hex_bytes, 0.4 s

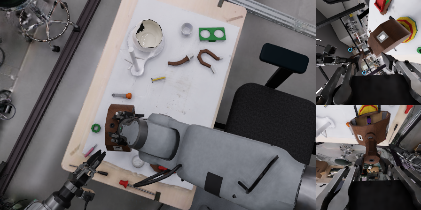R -138 725 34, -51 85 12, -22 0 -97, 44. L -187 803 -56, 59 26 76, -45 89 5, 56. Camera 1037, 1 99 13, 100 -1 0

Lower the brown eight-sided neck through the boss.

8397FE865800800800FFF7417AE7D174A86F95A710
